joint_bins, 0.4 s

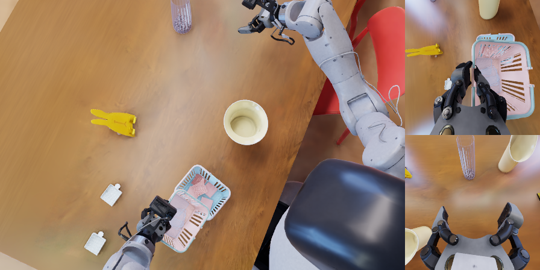R joints -66 -57 111 -85 -54 -29 61, 539 -484 223, 78 13 -61, 17 -99 0, 121. L joints 41 -25 -30 -104 53 -47 -10, 387 154 213, 15 -75 -65, -98 -3 -19, 2. Camera 288 103 1368, 11 -16 -98, -81 -59 0

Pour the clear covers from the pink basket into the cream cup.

128 128 128 128 128 128 128 255 103 103 144 124 139 135 115 0
